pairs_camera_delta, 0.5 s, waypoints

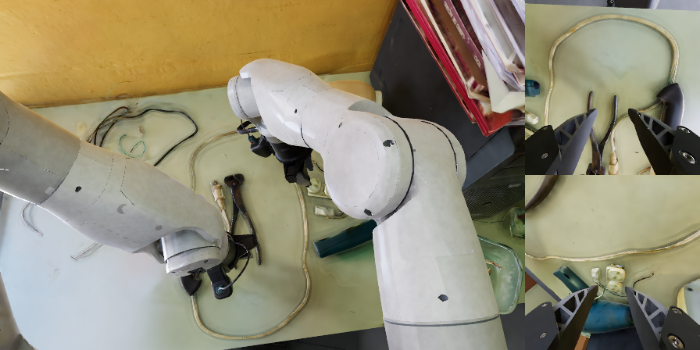R 107 1 788, 41 58 70, 15 -80 58, 44. L -65 169 733, 14 36 92, -95 31 2, 50. Camera 799, 0 -40 -91

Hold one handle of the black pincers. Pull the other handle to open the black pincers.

R: position x=-3 y=+5 z=+2 rotation rx=+0.2 ry=-1.9 rz=+1.9 grip=+1 | L: position x=+1 y=+3 z=+1 rotation rx=-0.1 ry=+0.3 rz=+0.8 grip=+1
